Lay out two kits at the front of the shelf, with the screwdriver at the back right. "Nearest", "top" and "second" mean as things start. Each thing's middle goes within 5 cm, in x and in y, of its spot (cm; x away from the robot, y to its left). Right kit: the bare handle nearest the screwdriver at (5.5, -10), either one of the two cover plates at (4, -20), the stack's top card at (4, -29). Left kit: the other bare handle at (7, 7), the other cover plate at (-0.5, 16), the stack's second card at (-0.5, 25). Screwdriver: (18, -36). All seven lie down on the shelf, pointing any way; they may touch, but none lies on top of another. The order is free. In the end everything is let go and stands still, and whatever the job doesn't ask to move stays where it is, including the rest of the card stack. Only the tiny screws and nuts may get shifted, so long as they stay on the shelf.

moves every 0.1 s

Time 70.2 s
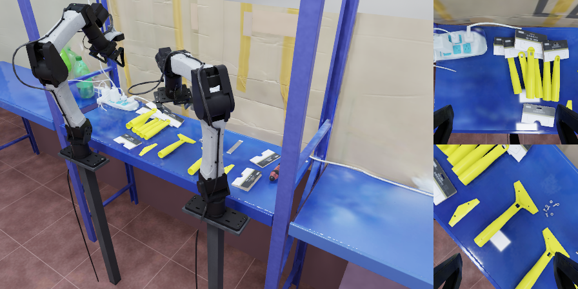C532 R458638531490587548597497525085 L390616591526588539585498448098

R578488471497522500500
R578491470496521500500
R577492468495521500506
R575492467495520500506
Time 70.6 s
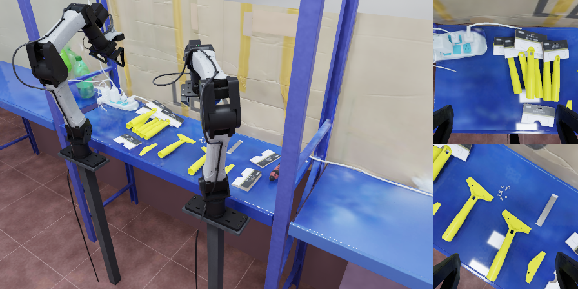C532 R486629524503586551600498497090 L390616591526588539585498448098

R571492467494518501505
R570491467494516501500
R568487470496515502500
R566484472497514502500
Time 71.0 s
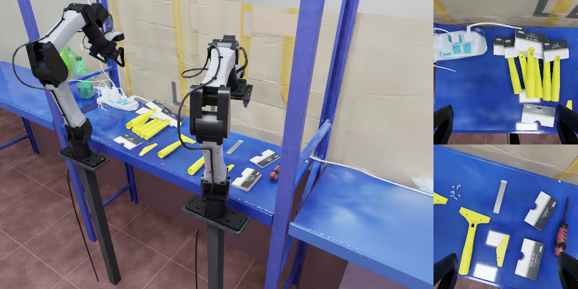C532 R513624513518587546595497469093 L390616591526588539585498448098

R559484474498511503505
R553486477498509503505
R544492484498506504500
R537497488498504505500
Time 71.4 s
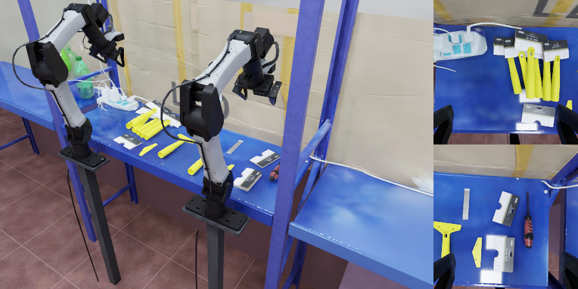C532 R534617504527586543587497451097 L390616591526588539585498448098

R528499493498502505500
R521499495499501504500
R510502500499498504500
R503504502500497504500
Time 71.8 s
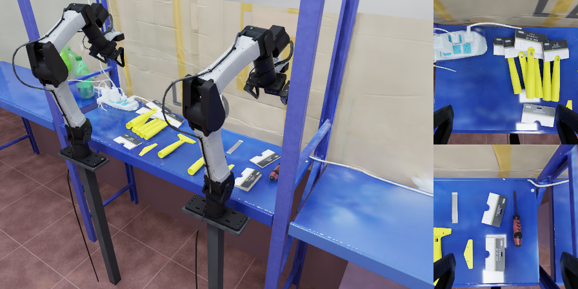C532 R541615501528587541585497447097 L390616591526588539585498448098

R499506504500496504500
R500506505500497504500
R500506505500497503500
R500506505500498503500
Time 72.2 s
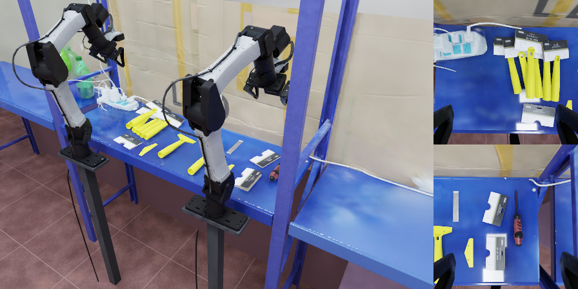C532 R540615501527587541585498448097 L390616591526588539585498448098

R500505505500498503500
R500506505500498503500
R501506504500498503500
R501505504500498503500
R501505505500498503500
R500506505500498503500
R501505505500498503500
R501505505500498503500
R501505505500498503500
R501505505500498503500
R501506505500498503500
R501505504500498503500
R500504503
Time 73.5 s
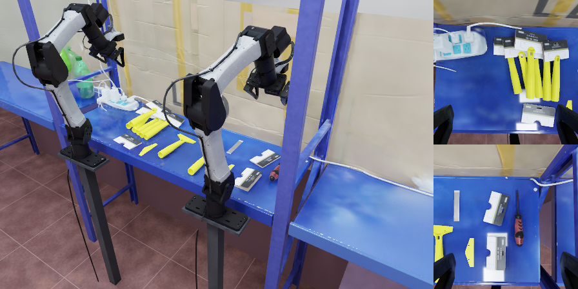C532 R541615501526588541586498449097 L390616591526588539585498448098

R500504503
R500504503
R500504503
R500504503
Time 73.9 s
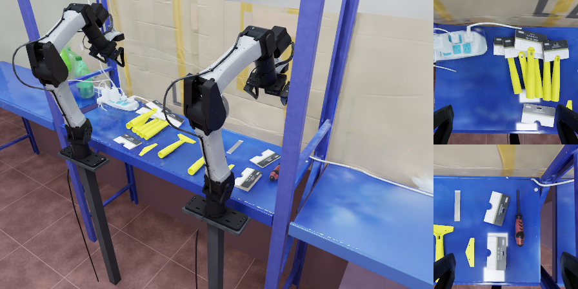C532 R540615502525588541586499449097 L390616591526588539585498448098

R500503502
R500502502
hold
hold
